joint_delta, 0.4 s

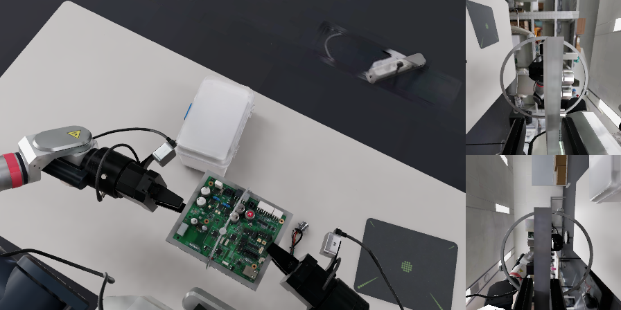R joints -10 -48 9 -127 56 -43 100, 266 -51 328, 21 98 1, 0 2 -100, 15. L joints -13 80 -23 -110 -4 -59 -56, 257 156 318, 7 -100 0, -1 0 100, 36. Camera 151 -31 1102, 30 17 -94, 49 -87 0

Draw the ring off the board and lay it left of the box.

R500500500500500500500485 L533468496505498537538501
